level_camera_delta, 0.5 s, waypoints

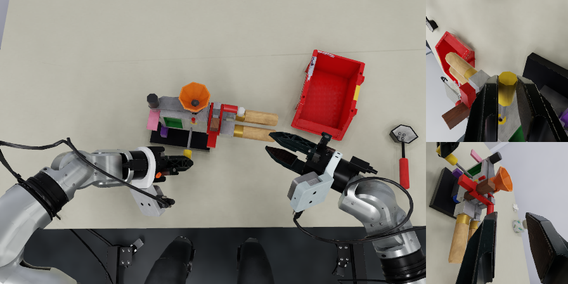R 99 594 156, -84 22 50, 10 -84 54, 26. L -53 697 145, 69 70 17, -72 68 10, 15. Camera 823, 0 97 26, 100 0 0

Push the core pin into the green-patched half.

R535517504454525546501 L501498500499499499485
